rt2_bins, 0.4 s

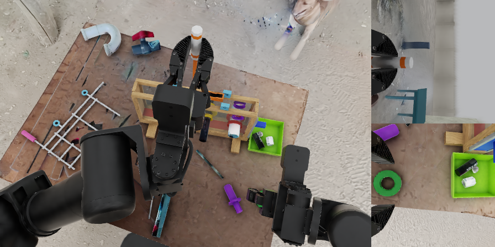R 360 -139 44, 30 5 -95, 18 -98 1, 65. L 484 120 382, 98 19 -2, 19 -98 0, 18. Camera 151 5 845, 37 15 -92, 37 -93 0

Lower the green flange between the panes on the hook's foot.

0 130 129 116 128 128 128 94 128 128 128 128 128 128 255
